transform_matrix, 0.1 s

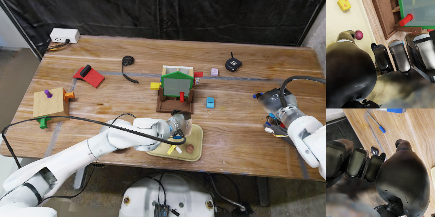R 442 -320 239, 29 -22 -93, -95 -16 -26, 36, tips 3 -135 244, 3 -179 244, 13 -139 144, 30 -147 140, 45 -146 122. L 438 -10 87, 48 28 -83, 52 -86 1, 42, tips -43 133 240, -43 184 240, -17 145 149, 0 151 138, 18 158 128. Camera 38 19 900, 52 2 -86, 4 -100 0
right matrix: 0.092 -0.952 0.292 0.442 -0.963 -0.160 -0.218 -0.320 0.254 -0.261 -0.931 0.239; gripper: 0.036; thumb: 0.003 -0.135 0.244; index: 0.003 -0.179 0.244; middle: 0.013 -0.139 0.144; ring: 0.030 -0.147 0.140; little: 0.045 -0.146 0.122
left matrix: 0.712 0.516 0.477 0.438 0.435 -0.857 0.277 -0.010 0.551 0.010 -0.834 0.087; gripper: 0.042; thumb: -0.043 0.133 0.240; index: -0.043 0.184 0.240; middle: -0.017 0.145 0.149; ring: 0.000 0.151 0.138; little: 0.018 0.158 0.128

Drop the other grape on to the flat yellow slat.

right matrix: 0.078 -0.955 0.287 0.437 -0.966 -0.144 -0.215 -0.325 0.247 -0.260 -0.933 0.238; gripper: 0.038
left matrix: 0.718 0.493 0.491 0.439 0.412 -0.870 0.271 -0.016 0.561 0.008 -0.828 0.081; gripper: 0.045; thumb: -0.042 0.134 0.240
